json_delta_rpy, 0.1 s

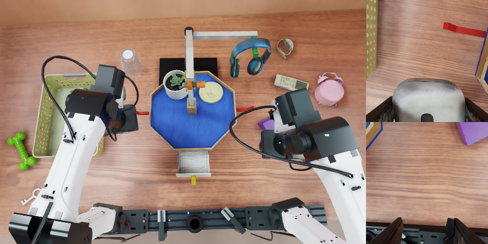R 185 -195 208, 15 10 -98, -2 -99 -10, 44. L 267 206 181, 15 -1 -99, 14 -99 3, 57. Camera 33 31 895, 32 0 -95, -2 -100 -1

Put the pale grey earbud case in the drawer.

{"right": {"position": {"x": -0.3, "y": -0.3, "z": -0.5}, "rotation": {"roll": -0.1, "pitch": -0.2, "yaw": 0.0}}, "left": {"position": {"x": -3.1, "y": -7.4, "z": 0.8}, "rotation": {"roll": -0.1, "pitch": 0.0, "yaw": -0.3}, "grip": 0.17}}
